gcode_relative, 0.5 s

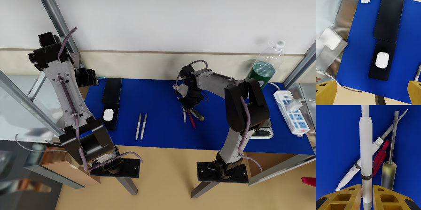R 296 -92 53, 7 4 -100, 66 -75 2, 10. L 241 353 278, 40 10 -91, 26 -97 0, 76. Camera -198 32 828, 54 3 -84, 5 -100 -1

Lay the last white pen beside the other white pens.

T1 G91 G1 X-0.2 Y0.0 Z-1.8 A-0.2 B0.3 C0.0 S4.8
T2 G91 G1 X0.0 Y0.0 Z0.0 A0.0 B0.0 C0.0 S76.9
